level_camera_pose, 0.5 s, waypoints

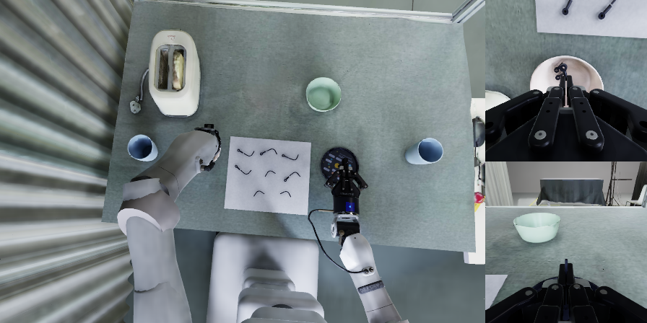R 318 989 149, 8 17 98, 100 0 -8, 4. L -100 967 191, -3 99 12, -4 12 -99, 5. Camera 1049, 0 99 15, 100 0 0
R580747287508517598600500492004 L475742298497599512496512401005

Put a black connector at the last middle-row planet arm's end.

R580747287508517598600500492000 L492741289500599515441512420002
